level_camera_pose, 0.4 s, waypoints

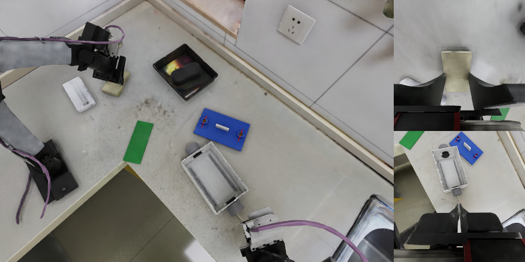R 128 542 -23, -17 64 75, 94 -12 31, 2. L -325 697 511, 12 89 43, 96 1 -28, 58. Camera 725, 0 92 38, 100 0 0
R532635244483564575594488531002 L419674378512589543596501472058

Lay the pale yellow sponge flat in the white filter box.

R532635244483564575594488531000 L425656373520587545591500459040
